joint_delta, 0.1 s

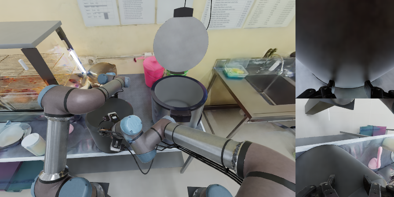R joints 136 -89 122 -158 -79 49, 268 226 238, 26 54 -80, -8 84 54, 59. L joints 80 -48 72 -74 -103 -16, 557 288 66, -66 -11 -75, -19 98 2, 61. Camera -85 -9 916, 69 3 -72, 4 -100 0

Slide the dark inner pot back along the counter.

R517482516499488514501 L493473547481494495499
